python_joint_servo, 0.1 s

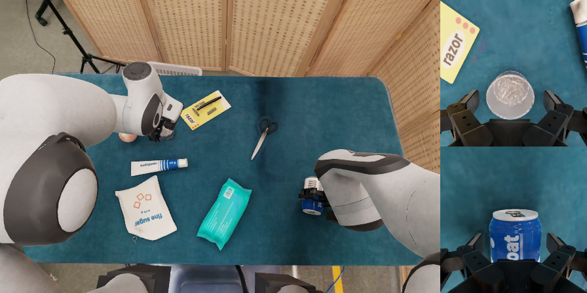R joints -13 6 -1 -161 52 158 82, 324 -317 32, 5 30 -95, 17 94 30, 85. L joints -5 26 0 -126 0 152 57, 550 205 36, 0 0 -100, -96 29 0, 85. Camera 169 -20 866, 36 2 -93, 6 -100 0
right.servo_j([-0.226, 0.099, -0.015, -2.818, 0.900, 2.751, 1.428])
right.gripper.move(0.085)
left.servo_j([-0.079, 0.455, -0.005, -2.202, 0.005, 2.656, 0.998])
left.gripper.move(0.085)

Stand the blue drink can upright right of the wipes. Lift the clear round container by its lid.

right.servo_j([-0.222, 0.102, -0.011, -2.820, 0.908, 2.763, 1.426])
right.gripper.move(0.045)
left.servo_j([-0.079, 0.456, -0.005, -2.202, 0.005, 2.657, 0.998])
left.gripper.move(0.045)
